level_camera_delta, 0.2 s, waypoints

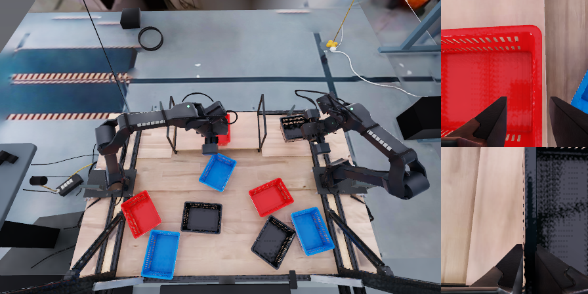R 361 778 428, -27 95 16, -15 -20 97, 5. L -24 763 423, 35 92 19, 0 20 -98, 24. Camera 916, -1 90 44, 100 1 0

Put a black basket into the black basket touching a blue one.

R500500500500500500495 L500500500500500500501
